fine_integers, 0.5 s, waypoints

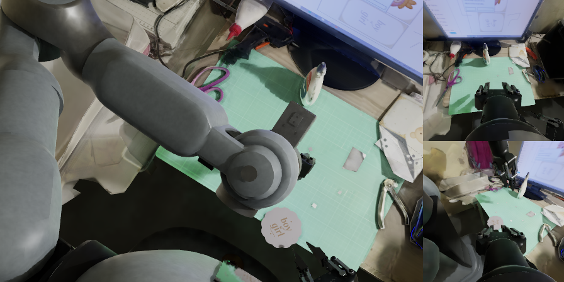R 203 -80 61, 37 63 -69, 86 -51 -1, 26. L 338 26 129, 41 -10 -91, -8 -99 7, 47. Camera 84 40 1016, 21 13 -97, 53 -85 0
20300,-7998,6076,-22377,-12641,-9587,2627,33750,2614,12927,29822,-1015,6455,4670

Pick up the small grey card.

20464,-7898,6192,-22347,-12664,-9640,2389,38540,-7761,7672,31214,240,4023,4556
